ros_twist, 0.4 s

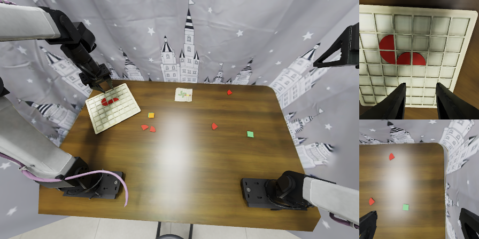R 277 -359 299, 46 0 -89, -2 -100 -1, 90. L 371 350 86, 0 0 -100, 62 -78 0, 33. Camera 30 -3 480, 45 4 -89, 5 -100 -2

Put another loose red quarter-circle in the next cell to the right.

right_twist: {linear: {x: 0.000, y: 0.000, z: 0.000}, angular: {x: 0.00, y: 0.00, z: 0.00}}
right_gripper: {position: 0.090}
left_twist: {linear: {x: 0.000, y: 0.001, z: -0.006}, angular: {x: 0.00, y: 0.01, z: 0.00}}
left_gripper: {position: 0.033}
